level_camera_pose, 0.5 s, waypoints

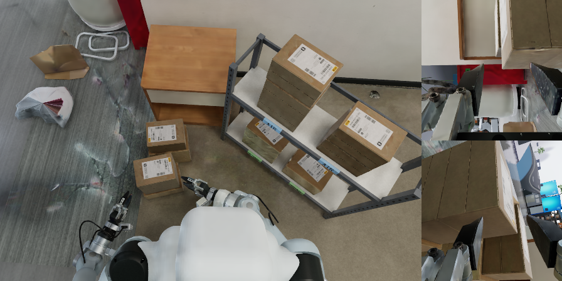R -102 1213 258, -87 20 45, -7 -95 30, 47. L -331 1213 198, 40 6 91, 1 100 -7, 47. Camera 1519, 1 94 34, 100 -1 0
R475803315413520545493405530047 L417803299540506591501600493047

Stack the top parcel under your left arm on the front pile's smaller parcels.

R471813329413520544493405530047 L415813314540506591502600493046
